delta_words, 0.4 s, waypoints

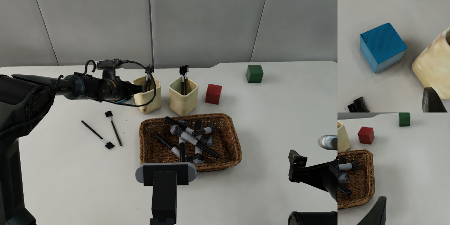R 310 546 356, 2 51 86, 100 5 -5, 101. L -138 713 716, 24 72 65, 97 -22 -12, 26. Camera 834, 0 75 66, 100 0 0

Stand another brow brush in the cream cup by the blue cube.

R right 0 L left 33 down 33 near 14 tipnear 27 ccw 13 tipleft 2 close 1
